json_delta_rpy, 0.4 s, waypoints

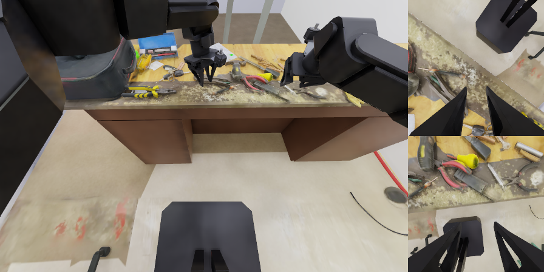R 585 -261 122, 34 -4 -94, -10 -99 0, 59. L 646 15 83, -21 -17 -96, -61 79 -1, 36. Base. Camera 220 25 418, 50 -1 -87, 0 -100 0

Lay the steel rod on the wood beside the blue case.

{"right": {"position": {"x": 0.1, "y": 0.3, "z": -0.2}, "rotation": {"roll": 0.0, "pitch": -0.1, "yaw": 0.1}}, "left": {"position": {"x": -0.1, "y": -0.1, "z": 0.0}, "rotation": {"roll": 0.0, "pitch": 0.0, "yaw": -0.1}}, "base": {"forward": 20.1, "left": -0.2, "turn_left": 0.1}}
